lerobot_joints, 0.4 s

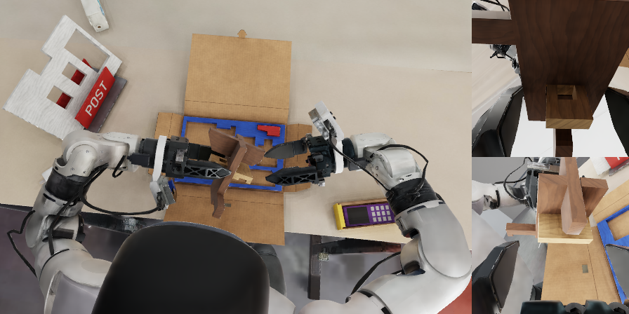R joints -63 -63 64 16 85 28 78, 241 -52 145, -33 94 -12, 71 16 -69, 74. L joints -28 48 -4 -14 85 -70 24, 229 29 143, 10 -98 -19, 59 21 -78, 64. Camera 83 -21 684, 29 6 -96, 19 -98 0
{"right_j1.pos": -63.1, "right_j2.pos": -62.6, "right_j3.pos": 64.0, "right_j4.pos": 16.0, "right_j5.pos": 84.9, "right_j6.pos": 28.2, "right_j7.pos": 78.3, "right_grip.pos": 92, "left_j1.pos": -27.9, "left_j2.pos": 47.5, "left_j3.pos": -4.0, "left_j4.pos": -13.6, "left_j5.pos": 85.2, "left_j6.pos": -69.7, "left_j7.pos": 24.2, "left_grip.pos": 79}

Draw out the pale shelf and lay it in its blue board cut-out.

{"right_j1.pos": -63.1, "right_j2.pos": -62.6, "right_j3.pos": 64.0, "right_j4.pos": 16.0, "right_j5.pos": 84.9, "right_j6.pos": 28.2, "right_j7.pos": 78.3, "right_grip.pos": 93, "left_j1.pos": -31.4, "left_j2.pos": 48.1, "left_j3.pos": -6.1, "left_j4.pos": -14.1, "left_j5.pos": 98.6, "left_j6.pos": -67.7, "left_j7.pos": 38.3, "left_grip.pos": 28}
